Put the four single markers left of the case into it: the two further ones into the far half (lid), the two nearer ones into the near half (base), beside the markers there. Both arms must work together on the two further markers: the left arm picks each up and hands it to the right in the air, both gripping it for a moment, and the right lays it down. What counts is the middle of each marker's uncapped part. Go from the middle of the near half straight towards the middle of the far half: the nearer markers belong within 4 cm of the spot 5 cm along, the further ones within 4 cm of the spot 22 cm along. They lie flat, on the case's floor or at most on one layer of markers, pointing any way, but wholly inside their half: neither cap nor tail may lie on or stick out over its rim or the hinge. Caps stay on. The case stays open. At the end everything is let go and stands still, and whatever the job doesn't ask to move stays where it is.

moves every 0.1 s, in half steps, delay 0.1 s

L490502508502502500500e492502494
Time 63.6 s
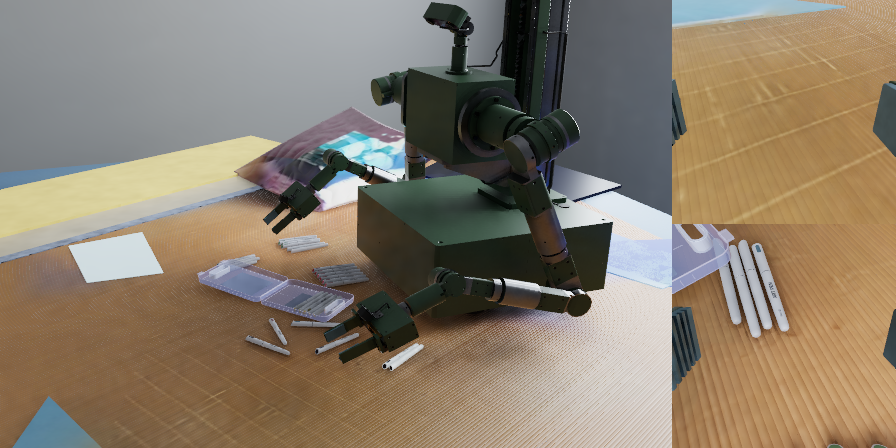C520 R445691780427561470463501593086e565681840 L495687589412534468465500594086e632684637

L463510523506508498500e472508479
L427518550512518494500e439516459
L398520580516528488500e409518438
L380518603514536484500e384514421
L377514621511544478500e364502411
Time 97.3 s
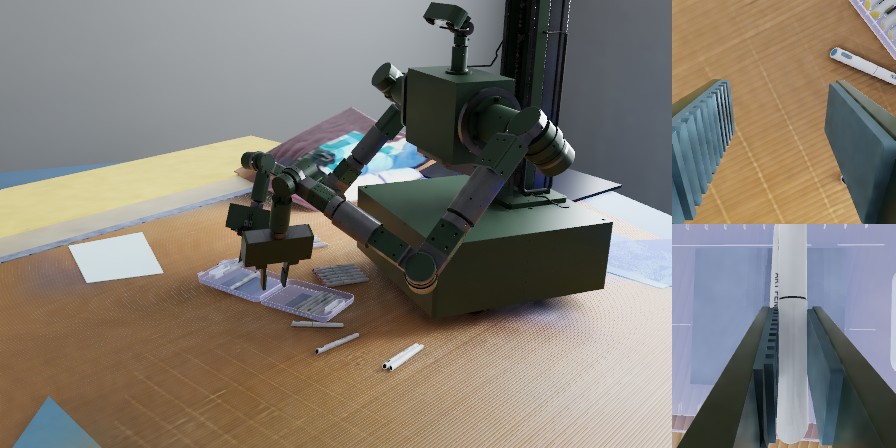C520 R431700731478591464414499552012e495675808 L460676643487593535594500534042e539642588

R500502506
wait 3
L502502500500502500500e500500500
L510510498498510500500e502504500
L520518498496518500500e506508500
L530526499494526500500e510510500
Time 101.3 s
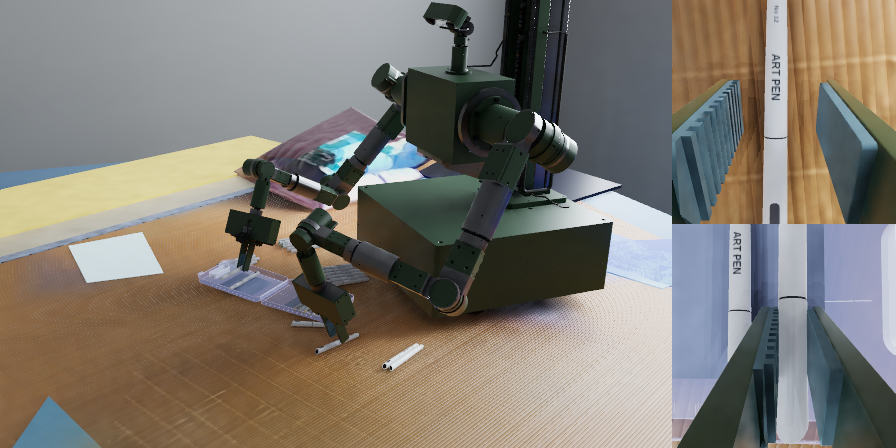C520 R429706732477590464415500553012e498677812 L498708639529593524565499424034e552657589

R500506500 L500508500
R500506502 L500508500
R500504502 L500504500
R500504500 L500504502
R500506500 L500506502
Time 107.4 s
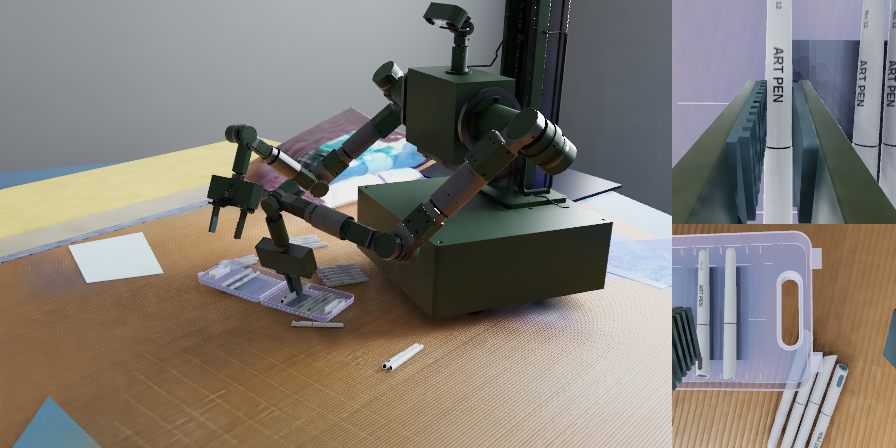C520 R416682740477591464415500552086e481666811 L470710701519593531585500448011e527649637

L500512500
L500506500500500500514
L500500500500498500510
L500500502500500500507
hold
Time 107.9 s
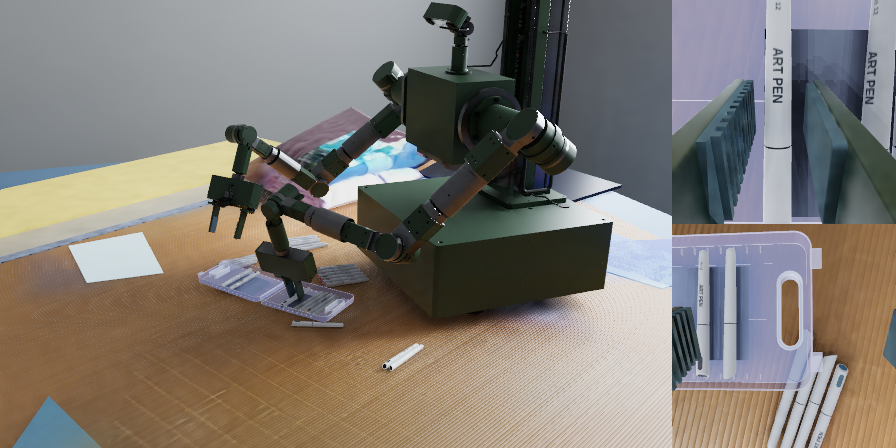C520 R416682740477591464415500552086e481666811 L470711701519593531585500448021e528650637

hold
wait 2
L502484498
L502470494
L509448474500500500512
L517432456500498500512
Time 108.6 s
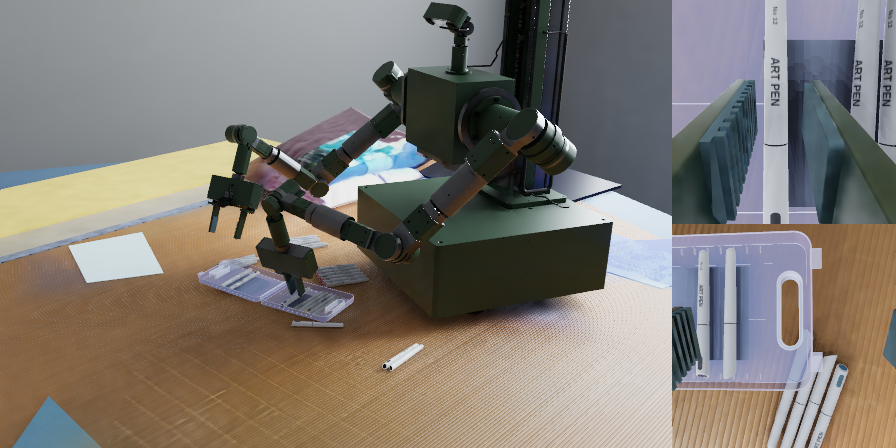C520 R416682740477591464415500552086e481666811 L471705700519593531585500447029e528649634

L521430438500498500513
L526434429500500500509
L519452444
L513470464
L506486484
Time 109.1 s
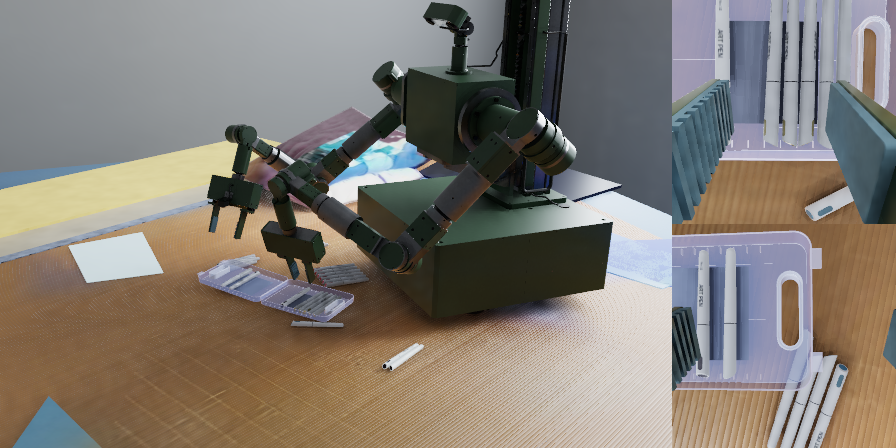C520 R416682740477591464415500552086e481666811 L476690686519593531585500448042e529650623

L502498494
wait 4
L500500500500502500500e500500502
L498504494500508502500e498498502
L498508488498516504500e498498504
L500512484496522504500e498498508
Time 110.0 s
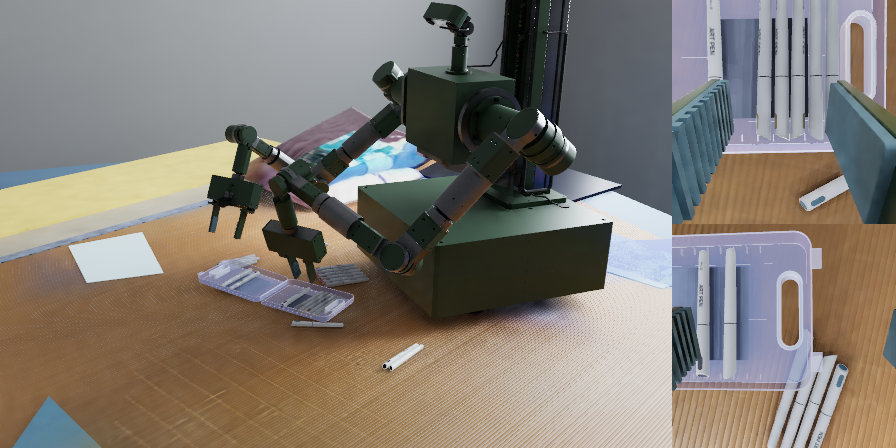C520 R416682740477591464415500552086e481666811 L477691683520594529581501441042e529650623

L498514480496528504500e498498510
L499516474496532504500e498498512
L501518472496536504500e498500512
L503520470496540502500e498498514
L503518468496544500500e496498514
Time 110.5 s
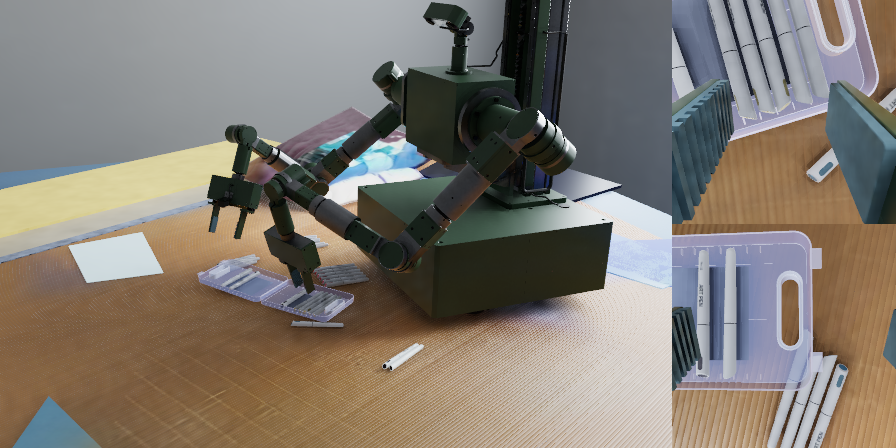C520 R416682740477591464415500552086e481666811 L477695677524595519559501419042e529650625

L505516468498544500500e496498514
L507516468498544498500e498500514
L509516468498544496500e498498516
L509512470498542496500e498498514
L509510472500540494500e498498512
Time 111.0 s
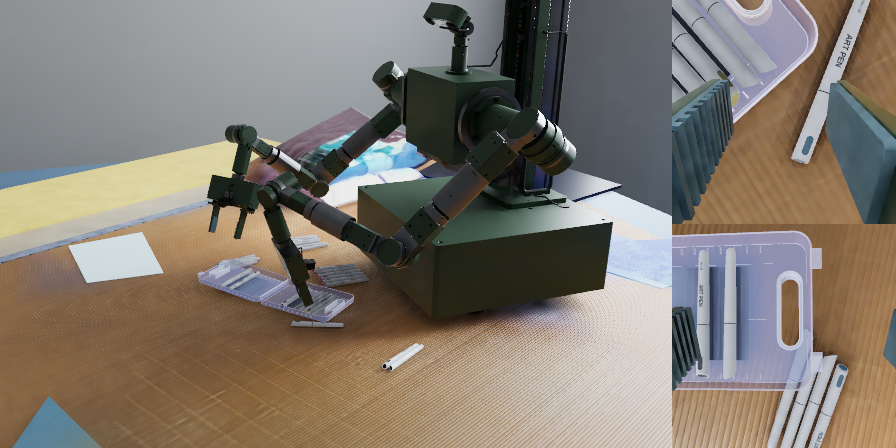C520 R416682740477591464415500552086e481666811 L478700668532594504517499402042e528649629

L509508476500536494500e498498512
L508506480500530494500e498498510
L506504484502524494500e498500508
L504502488502518496500e500500506
L502502494500510498500e500500504
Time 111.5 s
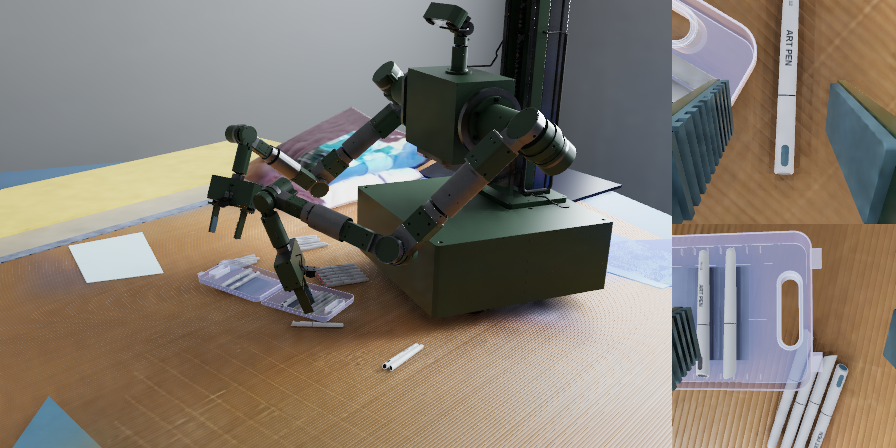C520 R416682740477590464415500552086e481666811 L480701663537593498495500400042e527649631

Le500500502
hold
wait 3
L500508498500500500492
L498516498500500500492
L498518500
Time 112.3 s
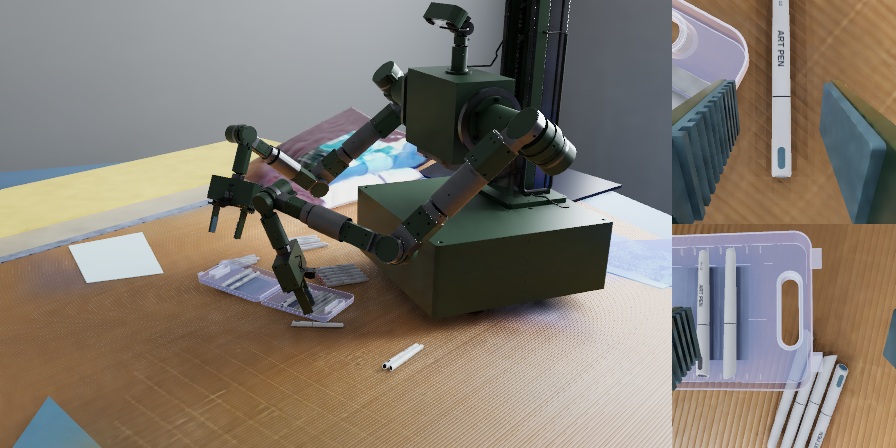C520 R416682740477590464415500552086e481666811 L480702663537593497493499400034e527648631

L498512500e491484472
L500510500e489482468
L498510494
L500512498
L500512498
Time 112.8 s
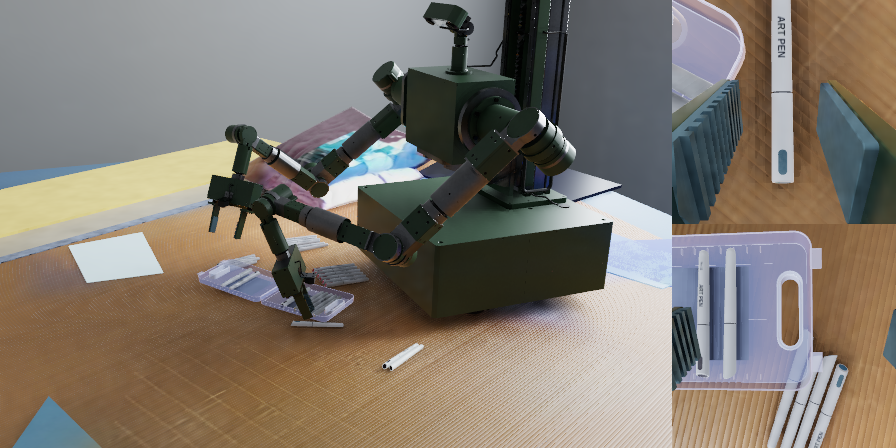C520 R416682740477590464415500552086e481666811 L479705663537593497493499400034e526647628

L498510500
L498510500
L500510500500498500500
L500508500e498496492
L500508500e496494492
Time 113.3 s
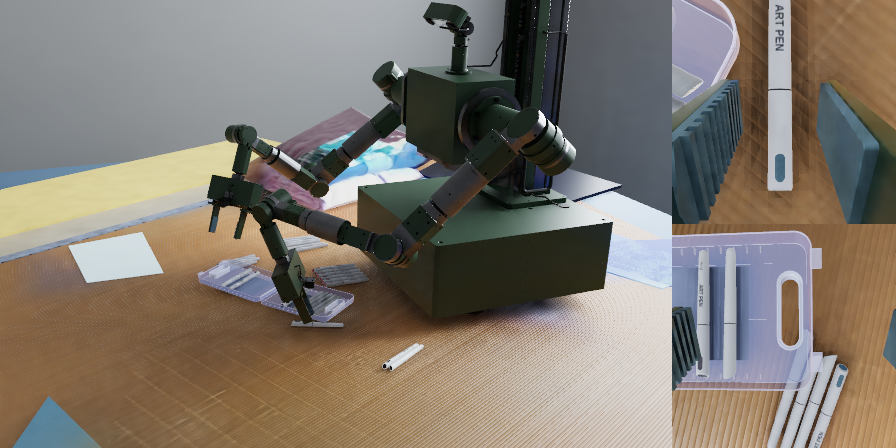C520 R416682740477590464415500552086e481666811 L480708663537593497493500400034e526647628

L500508498
L500506500
L500506500
L500508500
L500508500
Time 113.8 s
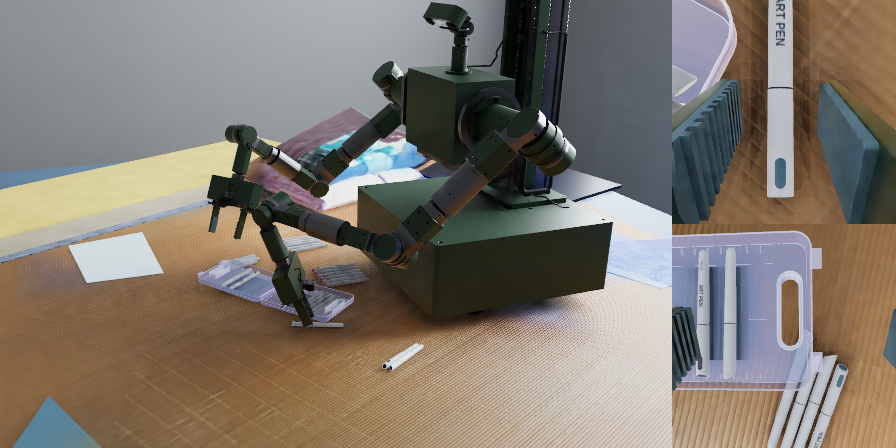C520 R416682740477590464415500552086e481666811 L479710663537593497494500400034e526647627

L500508500
L500508500
L500504500
hold
hold
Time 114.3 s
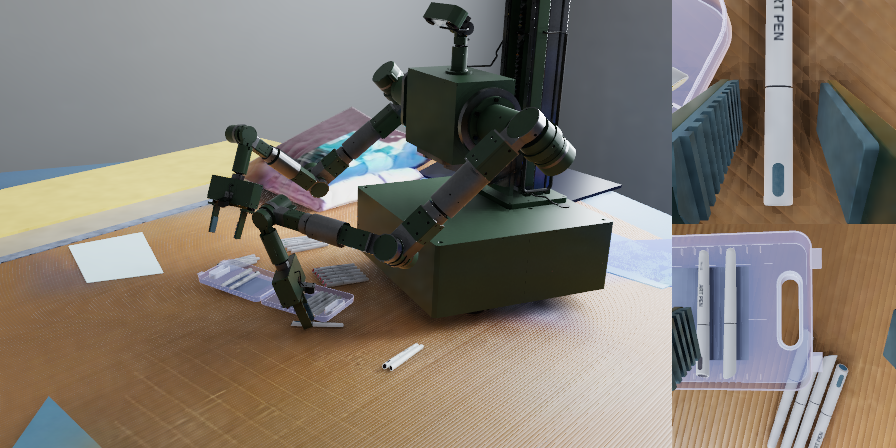C520 R416682740477590464415500552086e481666811 L479711663537593497494499400034e526647627

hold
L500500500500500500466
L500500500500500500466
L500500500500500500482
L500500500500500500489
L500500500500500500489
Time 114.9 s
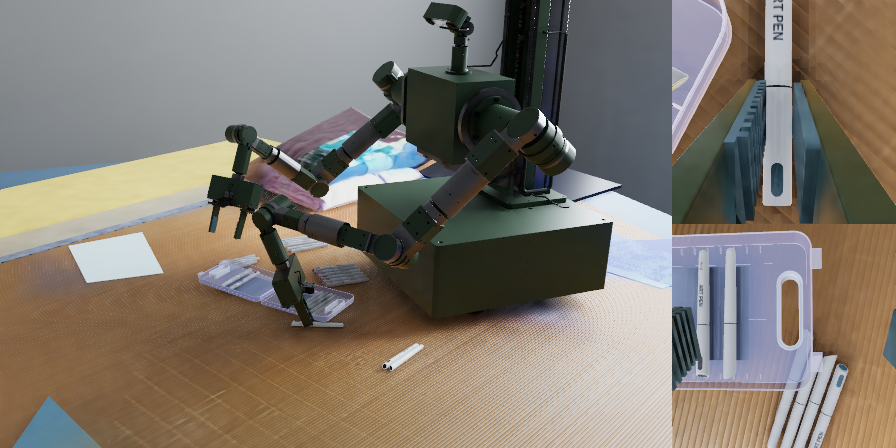C520 R416682740477590464415500552086e481666811 L479711663538593497494499400012e526646628

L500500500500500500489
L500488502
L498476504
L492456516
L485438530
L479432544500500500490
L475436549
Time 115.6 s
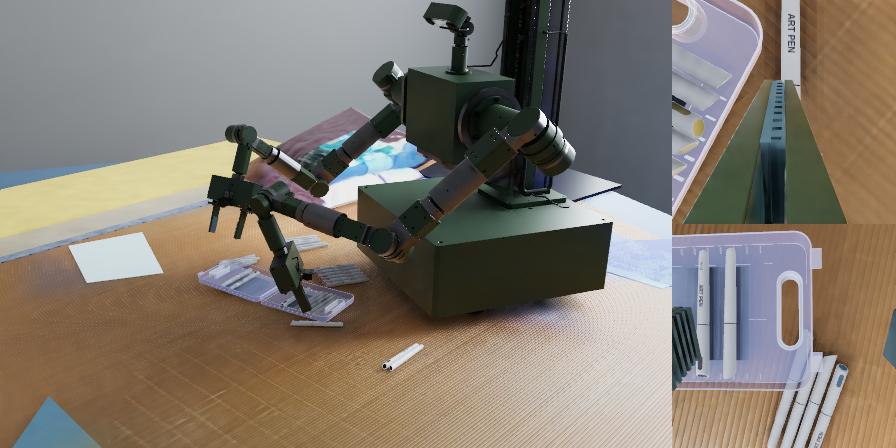C520 R416682740477590464415500552086e481666811 L477700668538593497494499400000e523643630

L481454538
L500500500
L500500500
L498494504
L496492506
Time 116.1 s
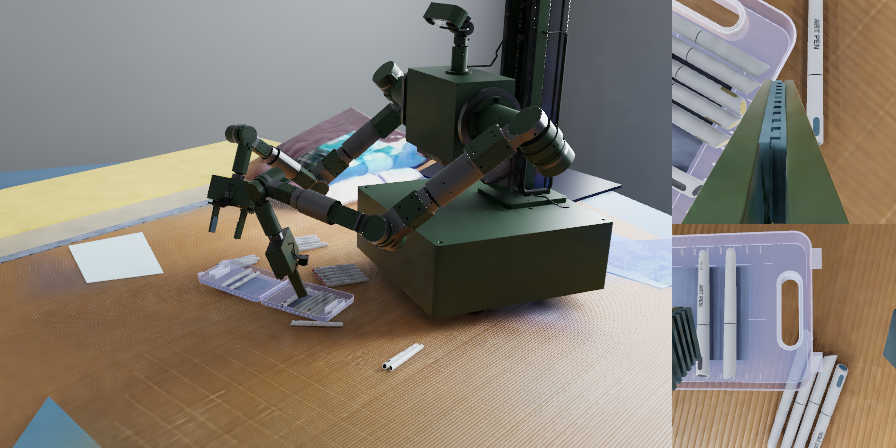C520 R416682740477590464415500552086e481666811 L475694673537593497493499400000e521639634

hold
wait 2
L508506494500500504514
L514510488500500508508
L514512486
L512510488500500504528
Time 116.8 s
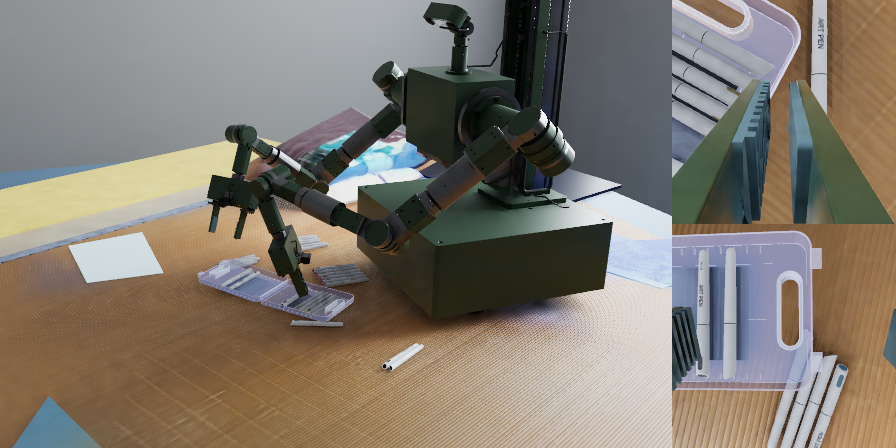C520 R416682740477590464415500552086e481666811 L477696671534594497494499400006e522642631

L512510488502498506531e515518466
L512510486502498506516e515518464
L512508486500500506500
L510508490500500506500
L510508492
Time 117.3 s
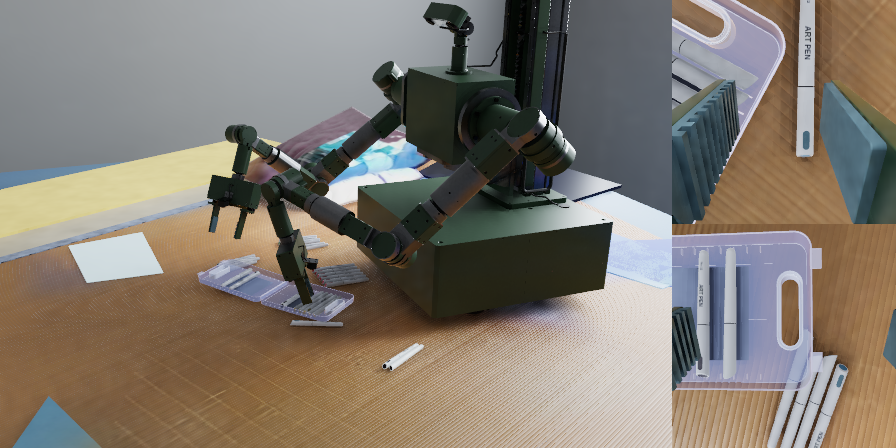C520 R416682740477590464415500552086e481666811 L479698668529596498494500400037e526646625

L508506492500500504500
L508506492
L508506494500500504500
L506504494
L506504494500500504500
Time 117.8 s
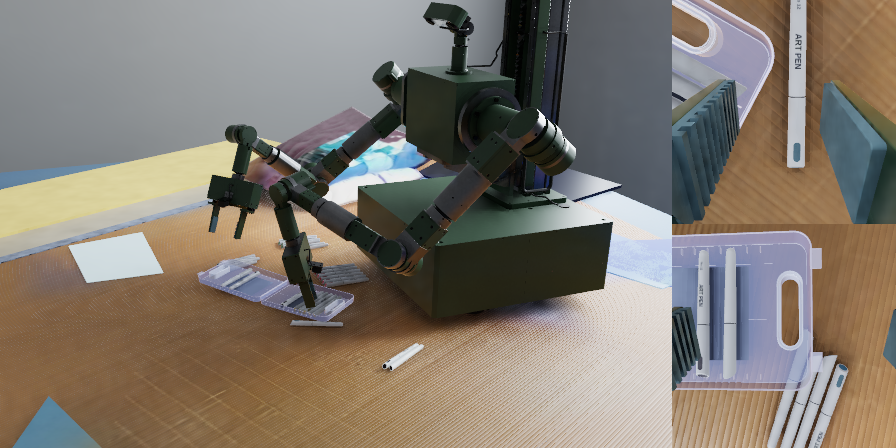C520 R416682740477590464415500552086e481666811 L481699666526597498494499400037e529649622

L504504496
L504504496500500502505
L504504494500498502505
L506504494
L506504494500500502500
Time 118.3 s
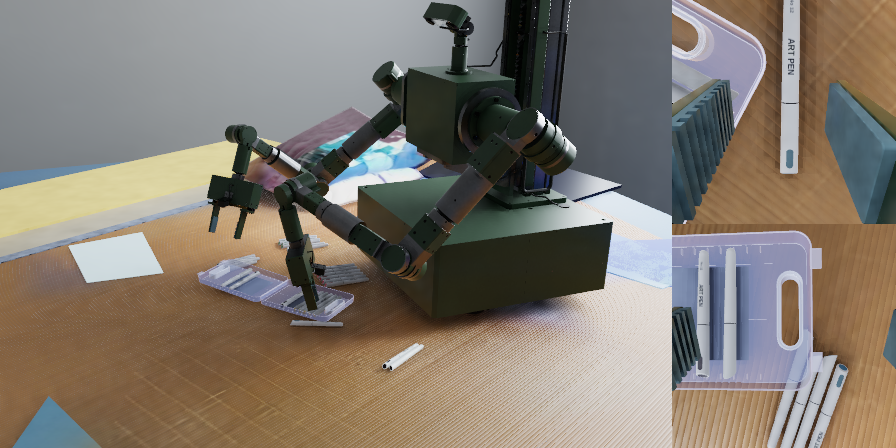C520 R416682740477590464415500552086e481666811 L483700665524597498495499400042e531652620

L506504496502500504500
L506506494e514516498
L506506494500500502500e514516500
L504504496
hold
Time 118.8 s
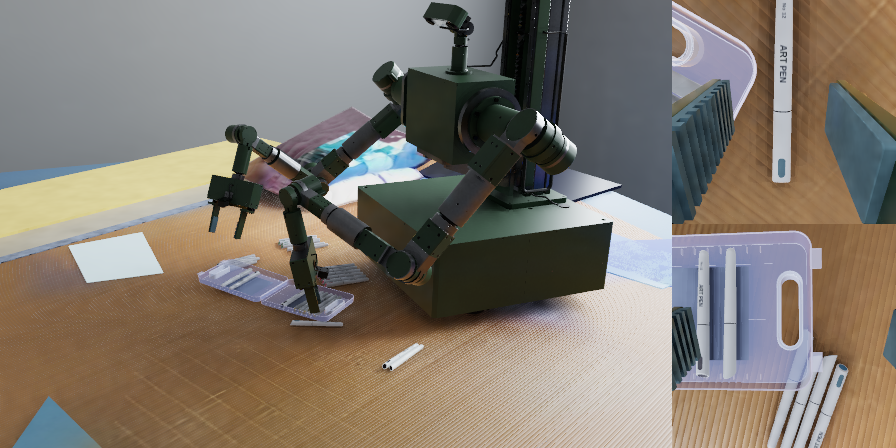C520 R416682740477590464415500552086e481666811 L484701664521598499495500400042e533654619

hold
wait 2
L494508500500500502492
L486514500500500502492
L488512502
L490512500500500500492
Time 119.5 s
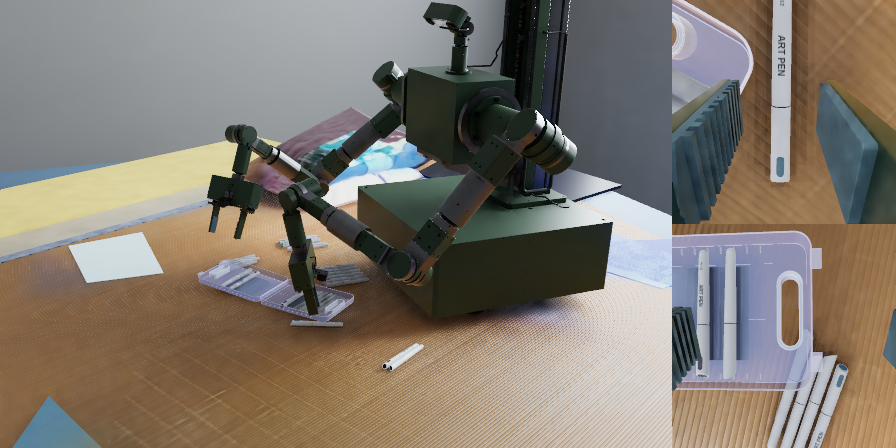C520 R416682740477590464415500552086e481666811 L482704663521598499495500400031e533654620

L488514500500502500492
L488514500
L490512502e502508518
L492510502e504510520
L494510502
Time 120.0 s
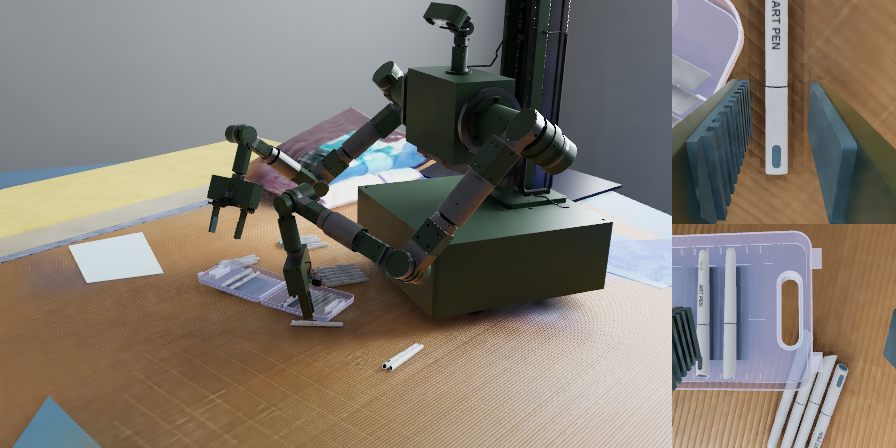C520 R416682740477590464415500552086e481666811 L479707663521598498494499400026e533654621

L494508500
L496506500
L498506502
L498508502
L500508500
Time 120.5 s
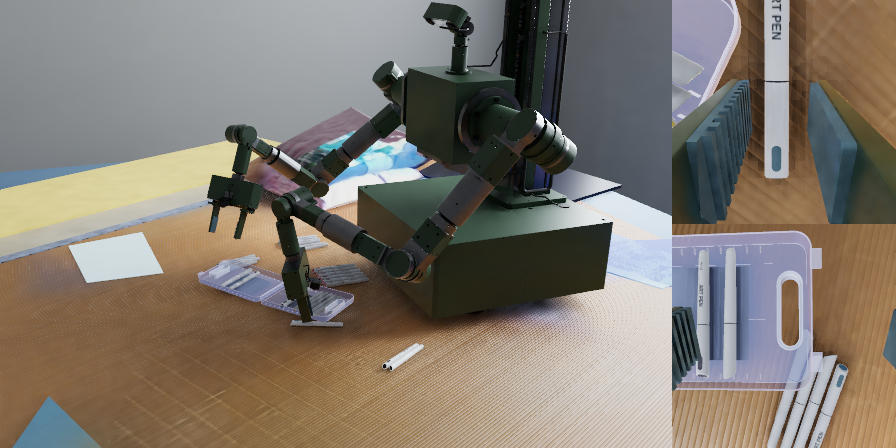C520 R416682740477590464415500552086e481666811 L478708663521598498495499400026e533655623

L500508500e508510512
L500510500e508512514
L500510502
L500508502
L500508502
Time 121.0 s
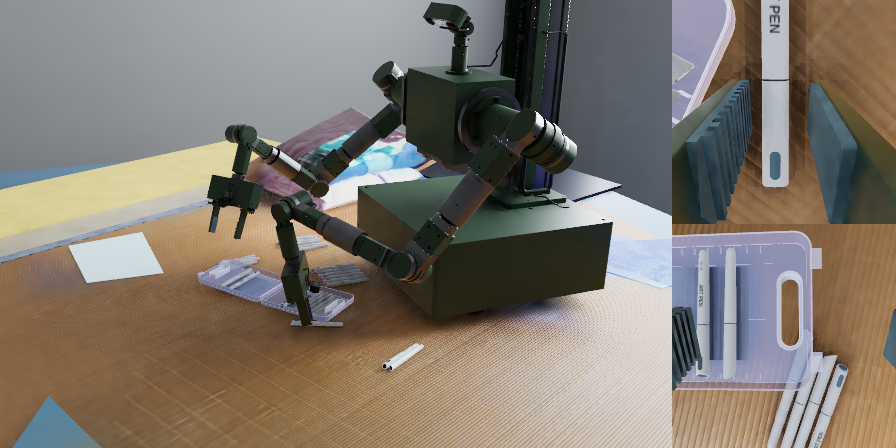C520 R416682740477590464415500552086e481666811 L478711663521598498495499400026e534656624

L500506500
L500506500
L500508500
L500506500
hold
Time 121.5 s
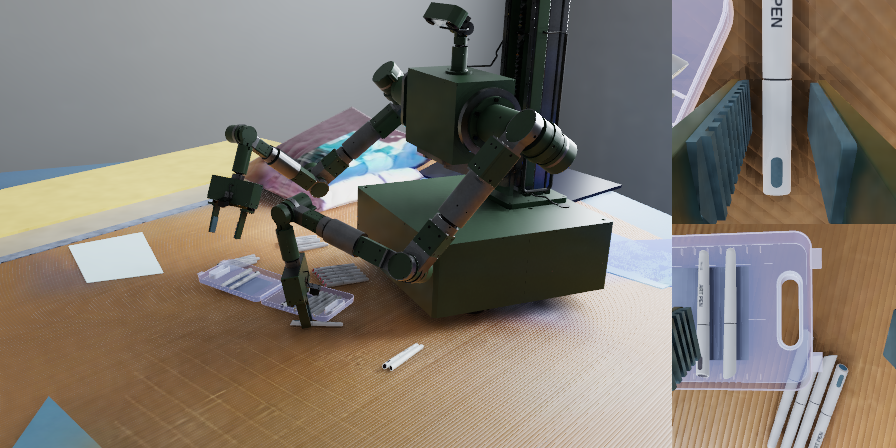C520 R416682740477590464415500552086e481666811 L478712664521598498495500400026e534656624

hold
hold
hold
L500502500
L500504502
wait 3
L500498500
L500496500
hold
L500500500500500500474
L500500500500500500474
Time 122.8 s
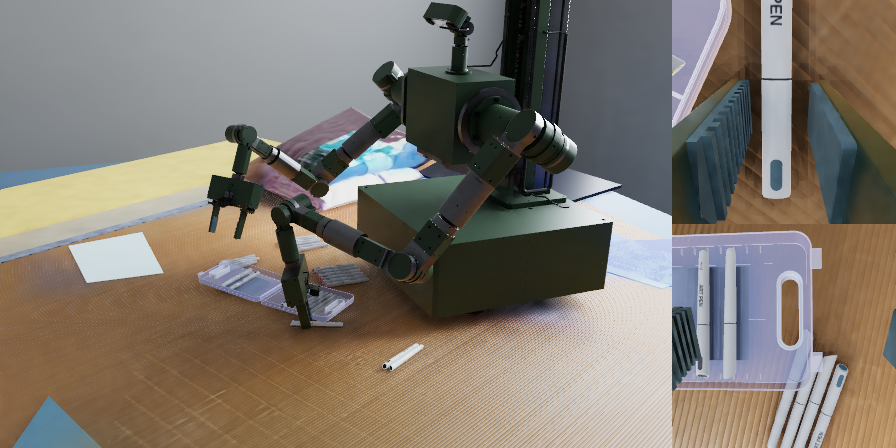C520 R416682740477590464415500552086e481666811 L478713664521598498494499400012e534656624

L500500500500500500489
L500498500500500500489
L500500500500500500489
L500488502
L500476502
L492454516
L485438530
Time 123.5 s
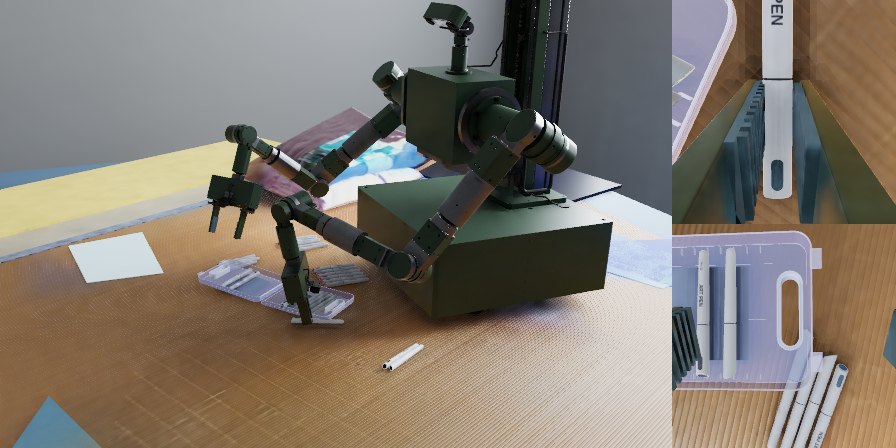C520 R416682740477590464415500552086e481666811 L478706666521598498494499400012e532653627

L479434544
L475436549
L479454540
L487470526
L494486512e486480496
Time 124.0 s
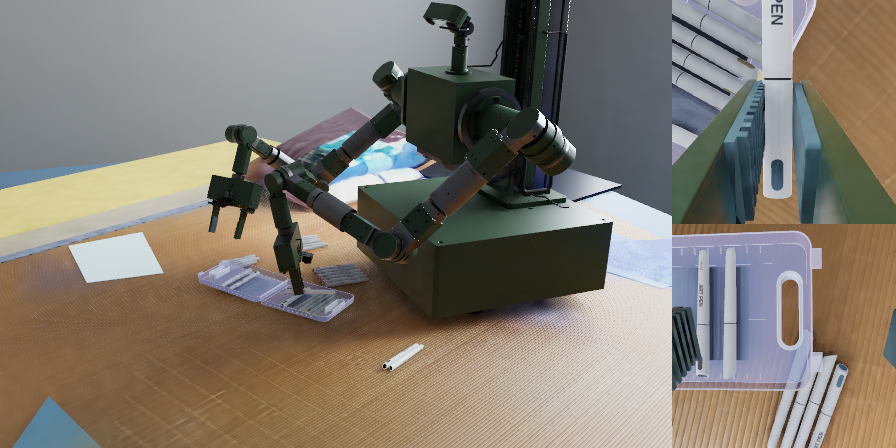C520 R416682740477590464415500552086e481666811 L473694674520598498494499400012e526647633

L498496502e490486488
hold
hold
hold
L498500500500496500490e500498502
L496502506500490500490e500500504
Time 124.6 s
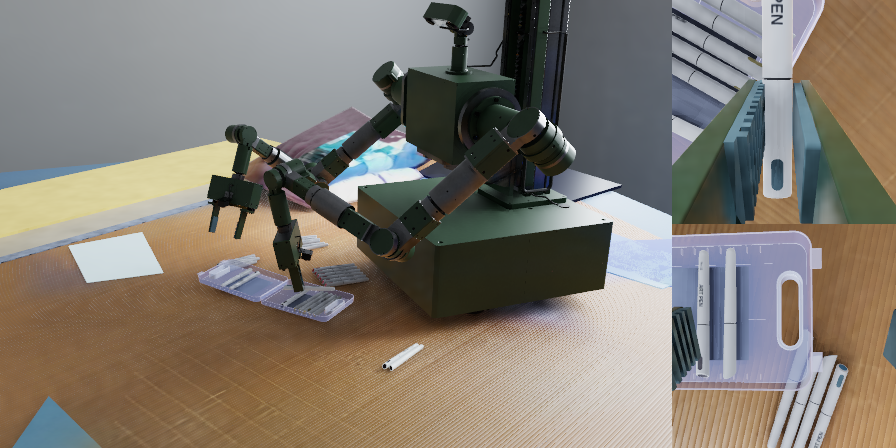C520 R416682740477590464415500552086e481666811 L473694675521598499496500400012e525645633

L492504516500480502490e500498508
L489506524500470502490e500500512
L485506530500462502490e500500516
L483508534500456502490e500500518
L483508538500452502490e500500518
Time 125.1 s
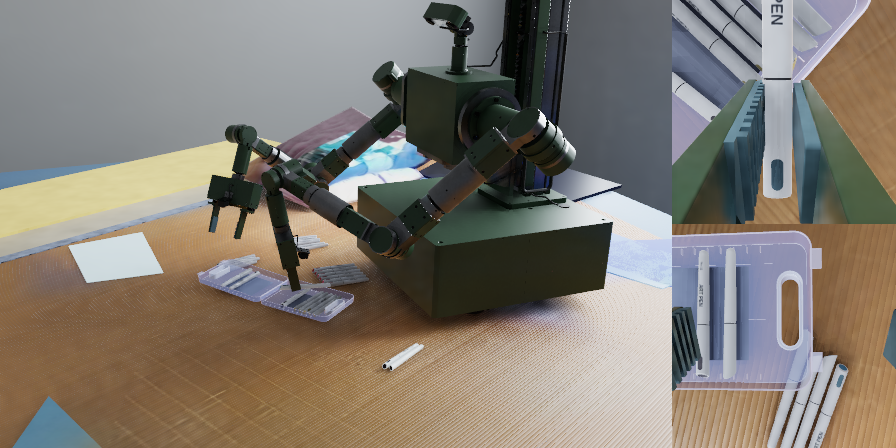C520 R416682740477590464415500552086e481666811 L469695682518598505530499405012e524645636

L481508540500448502490e500500520
L481508540500448502490e502500520
L481508540502450500490e501500522
L483506540502452498490e502500520
L485506536502454498490e502500518
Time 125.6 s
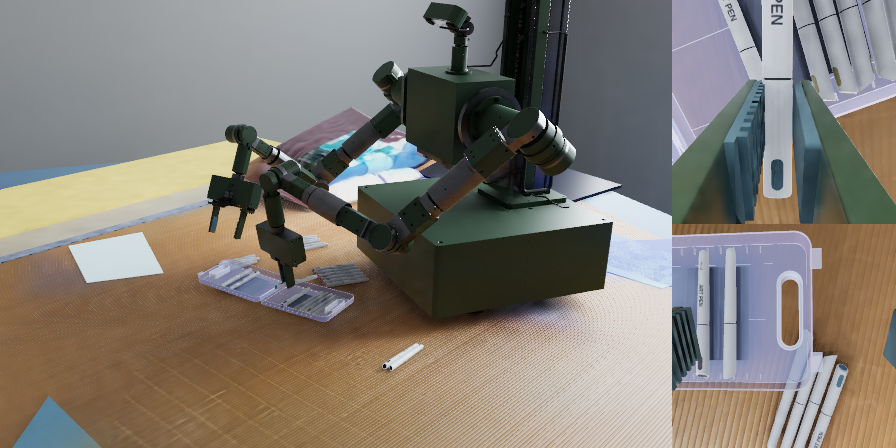C520 R416682740477590464415500552086e481666811 L465697691514598512568500426012e524645640

L485504532502460498490e502502516
L489504526502466498490e502500512
L492502520502476498490e502502508
L496502510502486500490e502502506
L498500504e502502502
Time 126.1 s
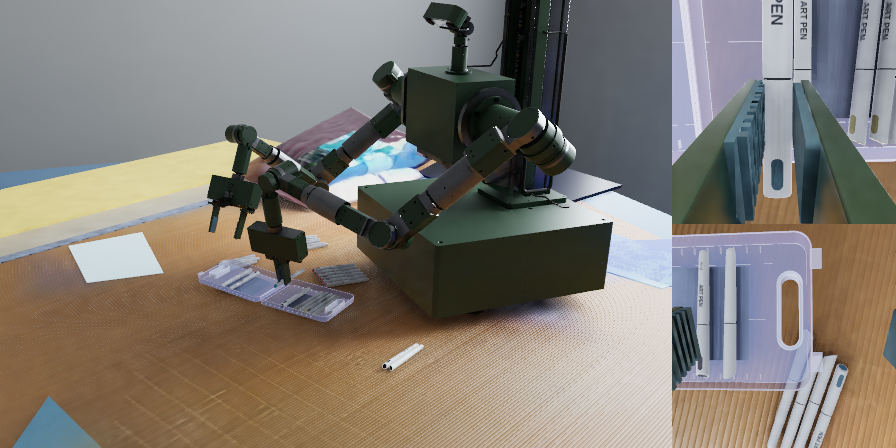C520 R416682740477590464415500552086e481666811 L462698697511598517585500448012e524645644

hold
hold
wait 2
L498512506
L496524508
L496518504
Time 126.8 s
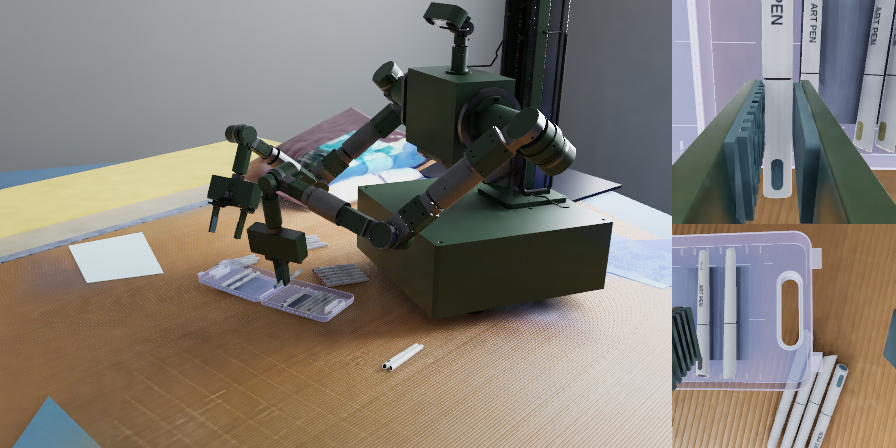C520 R416682740477590464415500552086e481666811 L462701697510598518586500449012e525645644

L496516504e490486492
L496522506e490486492
L494526504
L494526506
L498516504
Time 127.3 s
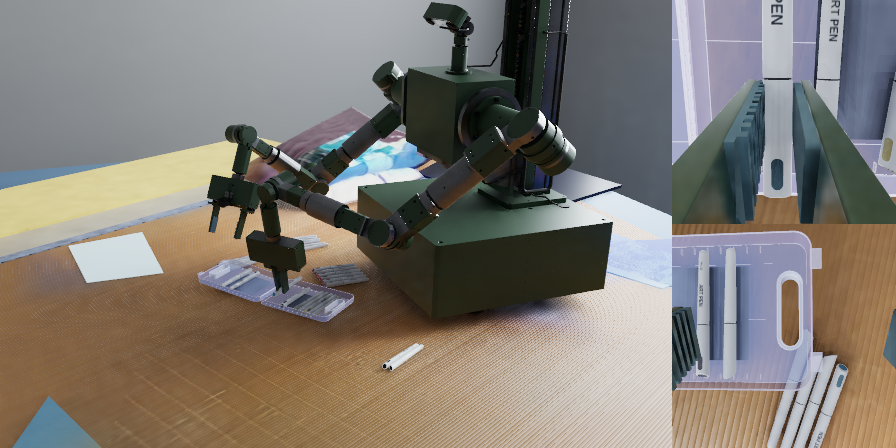C520 R416682740477590464415500552086e481666811 L460707699510598518586500449012e524644644

L500516502
L500524500
L500524500
L500516502e496494500
L500510502
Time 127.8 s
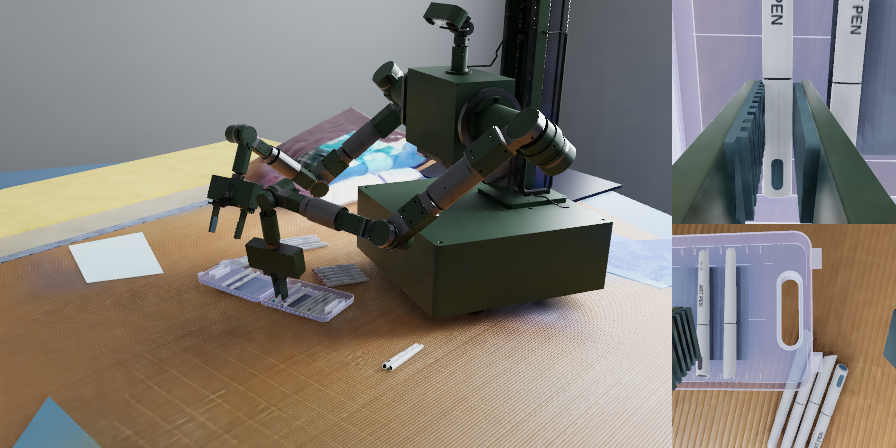C520 R416682740477590464415500552086e481666811 L460711700510598518586500448012e524644645

L500504500500502498514
L500502498500502498510
L500500500500500500506
hold
hold
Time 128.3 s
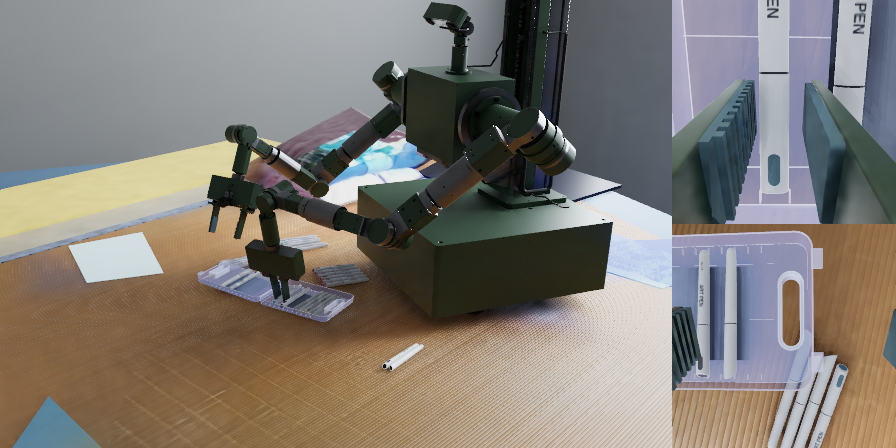C520 R416682740477590464415500552086e481666811 L460712699511598517585499448021e523643644

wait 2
L500490500
L500478500
L500450500500500500507
L498428500500500500507
L498414500500500502517
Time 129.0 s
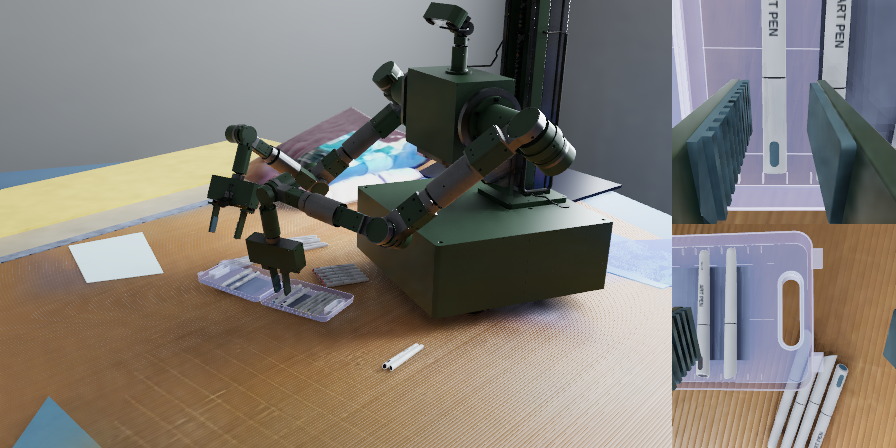C520 R416682740477590464415500552086e481666811 L461700700511598517585499448033e522641644

L498408500500500502515
L498412500500500500517
L498416500500500500512
L498440500
L498462500e484472486
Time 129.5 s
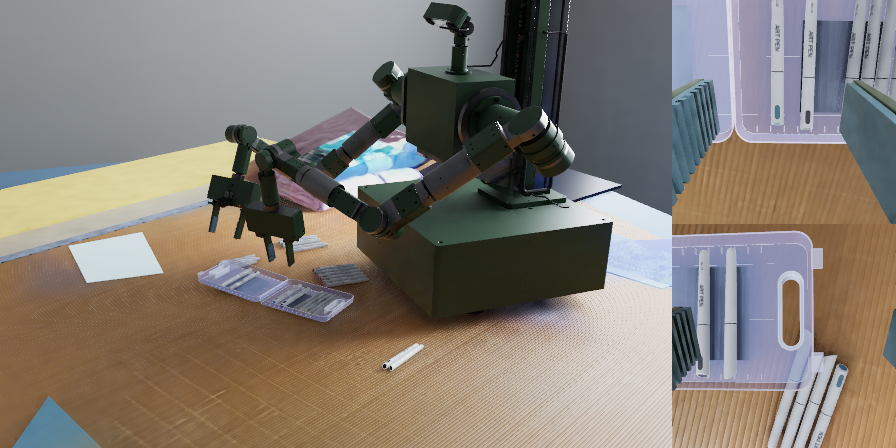C520 R416682740477590464415500552086e481666811 L460681700511598517585500448055e518635642

L500484500e488480486
L498494498
hold
hold
hold
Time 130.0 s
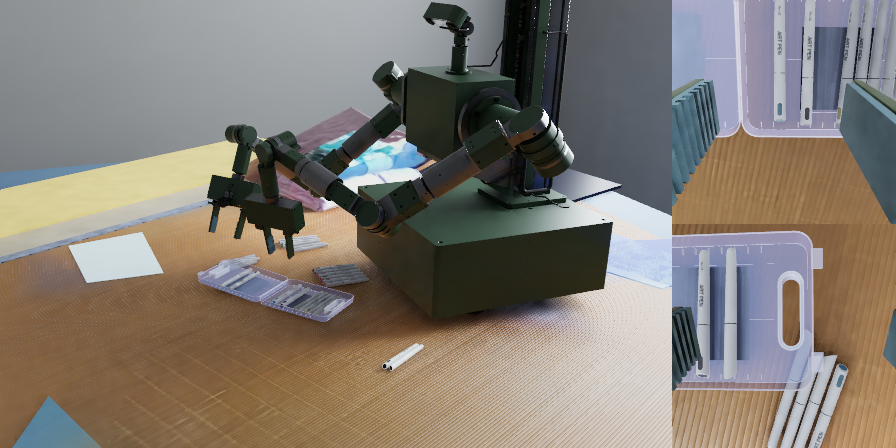C520 R416682740477590464415500552086e481666811 L460680699511598517585500448055e517632641

hold
hold
hold
hold
hold
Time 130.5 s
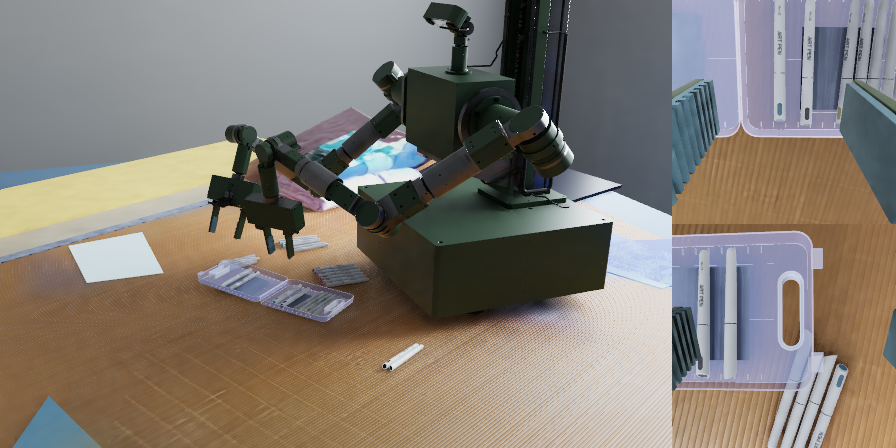C520 R416682740477590464415500552086e481666811 L460680699511598517585500448055e517632641

hold
hold
hold
hold
hold
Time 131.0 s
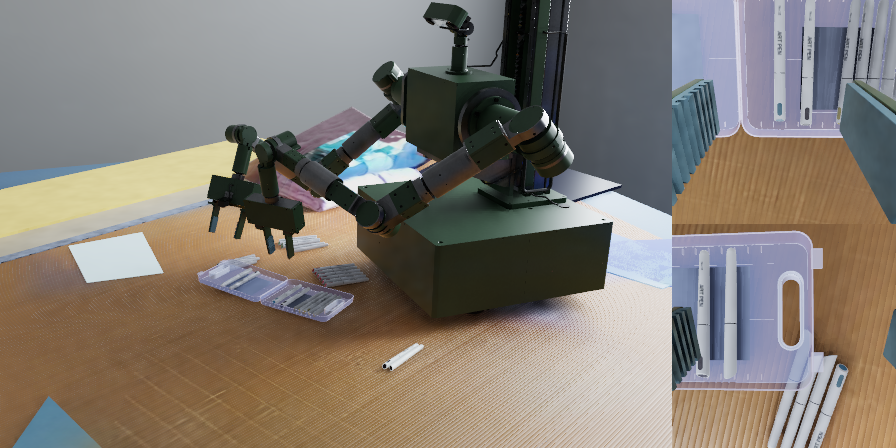C520 R416682740477590464415500552086e481666811 L460680699511598517585500448055e517632641

done
